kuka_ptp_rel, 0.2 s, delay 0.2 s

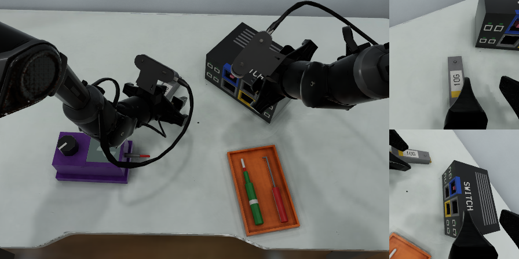R joints 24 115 -49 23 -17 -55, 419 -142 166, 68 18 -71, 63 -64 45, 47. L joints -30 144 -64 3 -41 1, 435 40 60, 65 -44 -62, -55 -83 0, 45. Camera 1 0 707, 48 -1 -88, 0 -100 1

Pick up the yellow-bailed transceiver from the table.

R: GRIP(47.7)
L: PTP_REL {A1 1.25, A2 -1.02, A3 1.97, A4 0.55, A5 0.15, A6 0.02}
L: GRIP(45.9)
